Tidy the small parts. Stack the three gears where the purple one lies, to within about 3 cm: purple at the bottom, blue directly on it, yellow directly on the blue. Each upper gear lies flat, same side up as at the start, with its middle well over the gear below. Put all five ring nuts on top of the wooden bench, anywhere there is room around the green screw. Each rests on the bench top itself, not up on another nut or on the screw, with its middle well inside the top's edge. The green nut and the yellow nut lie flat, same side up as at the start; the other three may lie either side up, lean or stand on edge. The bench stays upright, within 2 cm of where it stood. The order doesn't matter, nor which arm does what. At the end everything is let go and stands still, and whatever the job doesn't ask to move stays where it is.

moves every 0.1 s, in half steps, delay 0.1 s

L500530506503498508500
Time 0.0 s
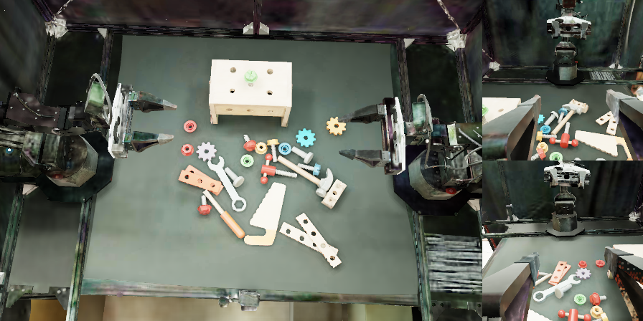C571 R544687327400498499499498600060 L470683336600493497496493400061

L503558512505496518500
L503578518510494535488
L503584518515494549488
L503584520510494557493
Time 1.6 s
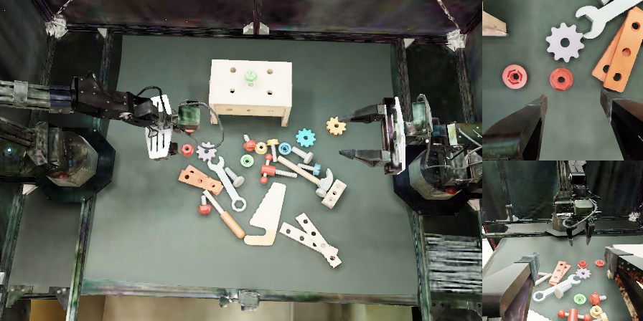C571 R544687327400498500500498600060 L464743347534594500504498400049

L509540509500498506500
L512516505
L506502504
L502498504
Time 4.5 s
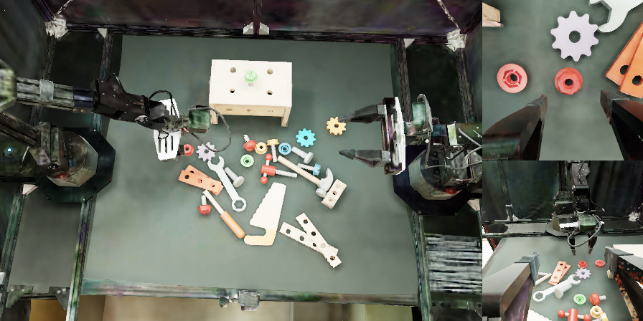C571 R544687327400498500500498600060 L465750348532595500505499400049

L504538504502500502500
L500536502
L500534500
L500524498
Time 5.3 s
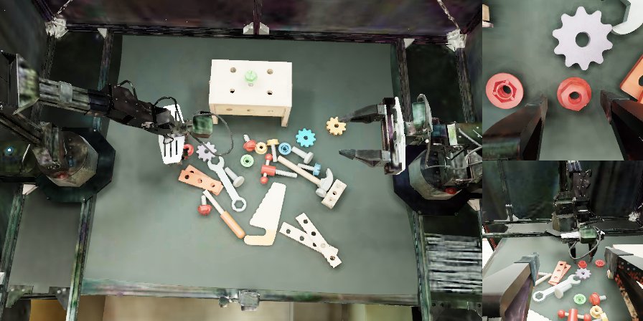C571 R544687327400498500500498600060 L466758349531595501505500400049

L498510496
L498508496498502500460
L498506496498500502460
L498504498500500502466
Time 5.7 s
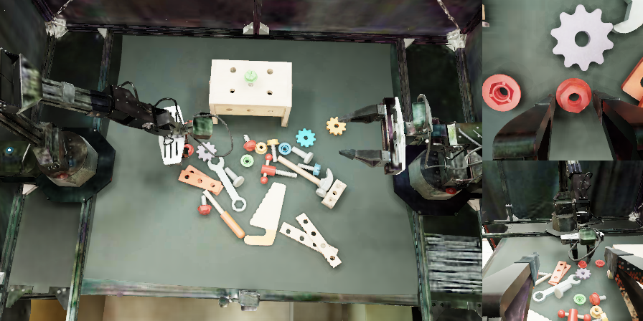C571 R544687327400498500500498600060 L466760349531595501505499400030

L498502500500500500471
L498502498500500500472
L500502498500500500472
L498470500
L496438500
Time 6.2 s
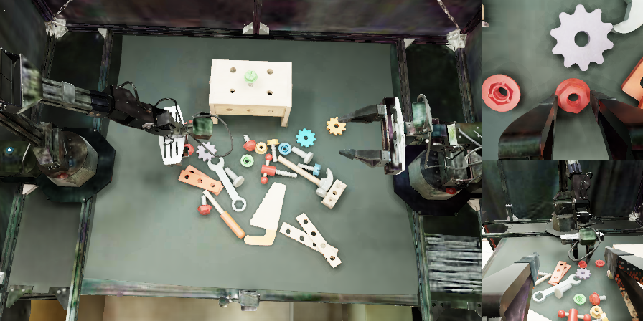C571 R544687327400498500500498600060 L465759348530595500505499400030

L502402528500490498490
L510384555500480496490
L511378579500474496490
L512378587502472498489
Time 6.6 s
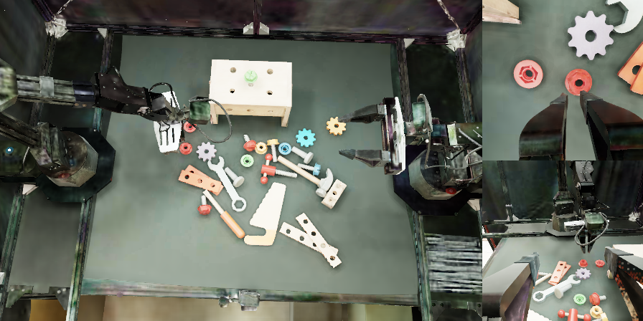C571 R544687327400498500500498600060 L465742356530595502513498401000

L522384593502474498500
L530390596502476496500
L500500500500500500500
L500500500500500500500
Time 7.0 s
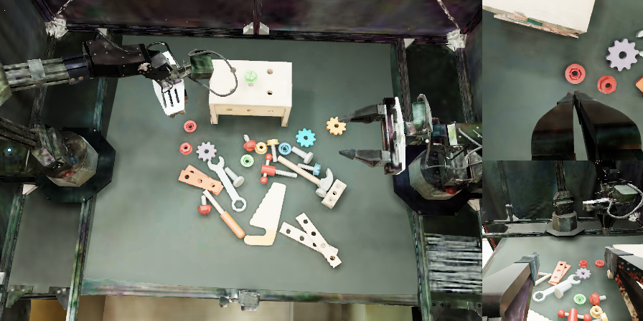C571 R544687327400498500500498600060 L467728369529595507527499404000

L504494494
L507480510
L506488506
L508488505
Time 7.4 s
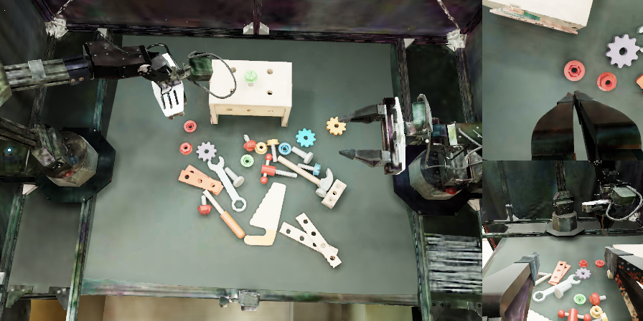C571 R544687327400498500500498600060 L466729367528596506525498403000

L506490504
L506490504
L508490503
L508490503
L503486492502504498500
L499482482502508498500
L496518444500526502540
L492560408501544508540
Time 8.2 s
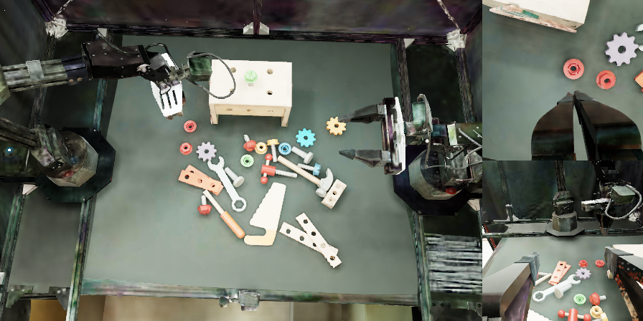C571 R544687327400498500500498600060 L466729366528596505523499403005

L492588406500544506537
L493598422498536506517
L495576456498520504506
L499556478500510502500
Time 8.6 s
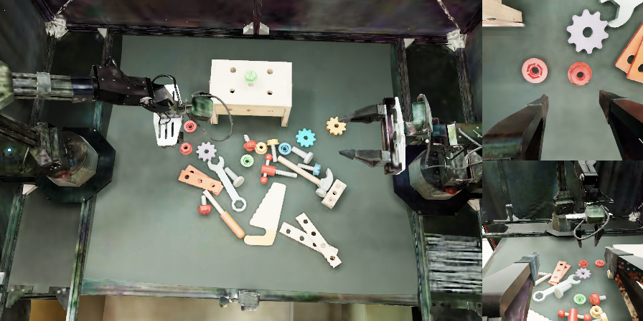C571 R544687327400498500500498600060 L464744352524597499499499400048

L501530490
L501514492
L500506494
L500504494
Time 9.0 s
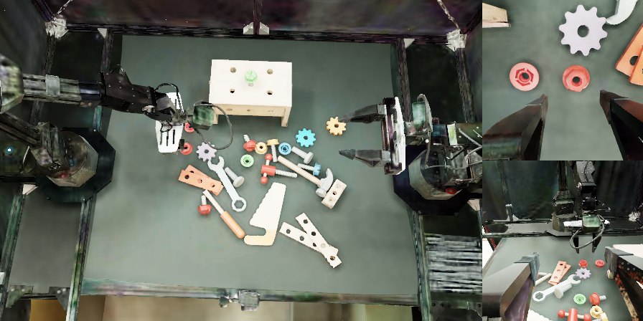C571 R544687327400498500500498600060 L464748351525597499498499400048

L500502494
L502502494
L500504494
L502500494
L500500494
L500502494
L500502494
L502500494
L502502494
L502500494
L500502494
L500502494
L502500494
L500502494
L500500494
L502500494
L502500494
L502500494
L500502494
L502500494
L502500494
L499514488
L499530482
L499538482498504500500
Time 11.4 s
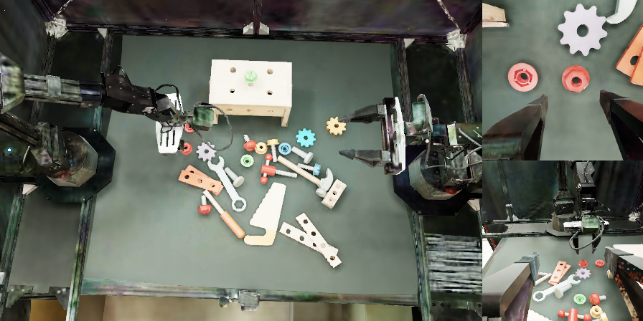C571 R544687327400498500500498600060 L464749351525597499497499400048

L499542486
L501538490
L499532492
L500522494
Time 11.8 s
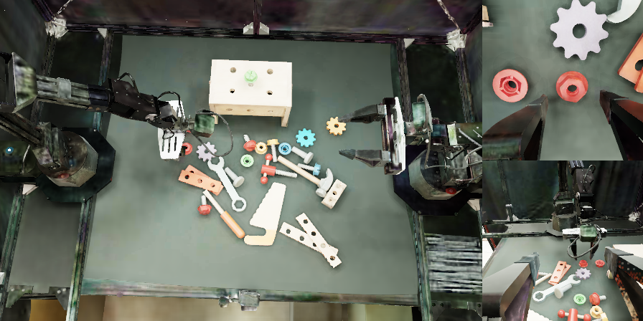C571 R544687327400498500500498600060 L464756350524597498497498400048

L497518492
L499514492
L502510494
L500510494
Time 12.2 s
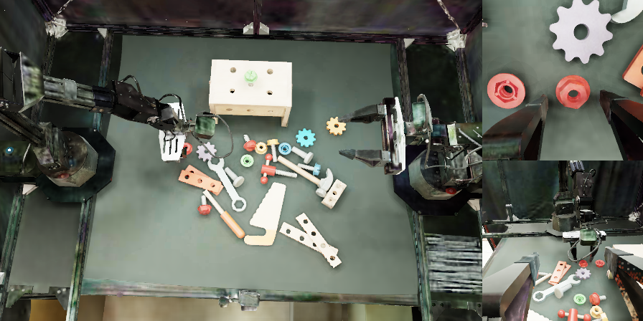C571 R544687327400498500500498600060 L464758350524597498497498400048

L497510492
L497508492500504502460
L498506494500504502460
L497504492500504500466
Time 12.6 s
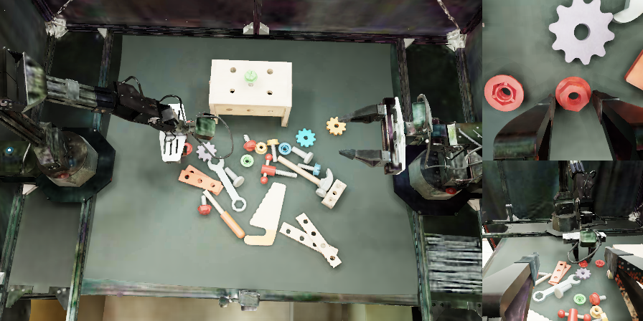C571 R544687327400498500500498600060 L464760350524597498497498400030

L497502492500504500472
L500502494500502500472
L499502492500502500472
L499502492
L500502494
L497502492
L497502492
L498502494
L498502494
L499502492
L500502494
L498472496
L494442498
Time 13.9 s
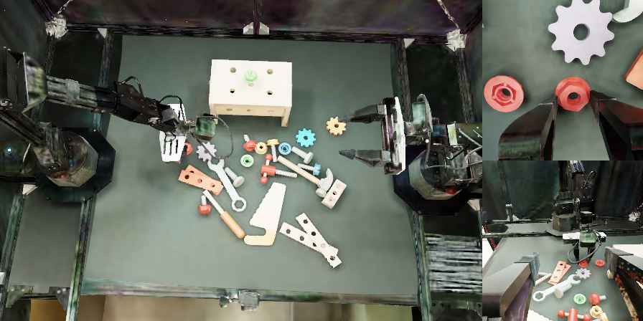C571 R544687327400498500500498600060 L464759349523597497496498400030

L507398514500496500490
L522370529502488498490
L529356542502482498490
L529354548502482498490
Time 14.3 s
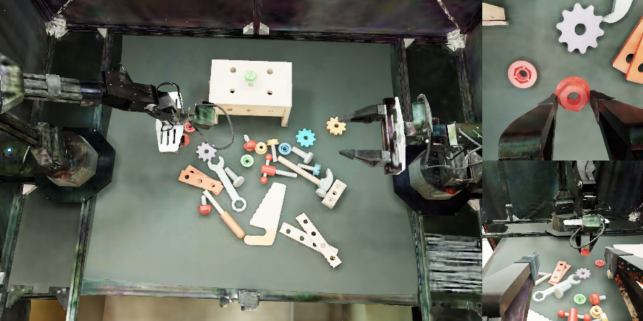C571 R544687327400498500500498600060 L465740353522598498501498400030

L538364566500478498490
L545374581502474496490
L557410602502470496490
L566442616502470498490
